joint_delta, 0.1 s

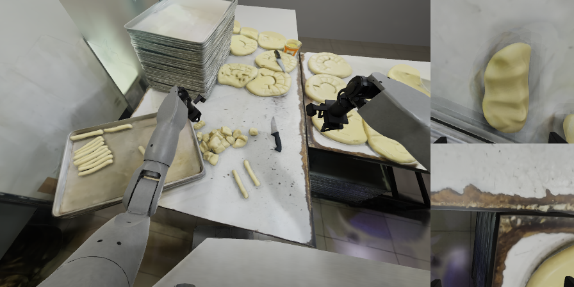R joints -41 -63 45 101 25 -35 87, 572 -377 251, 13 -5 -99, 99 -9 13, 66. L joints 30 13 -13 -70 -55 52 79, 710 208 93, 21 -18 -96, -71 -71 -2, 56. Torso joints -68. Base. Head 2 60. Camera 156 65 765, 50 2 -87, 4 -100 0

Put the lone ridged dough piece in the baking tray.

R500500500500500500500501 L499500495500510500500501 B500500500 E499500
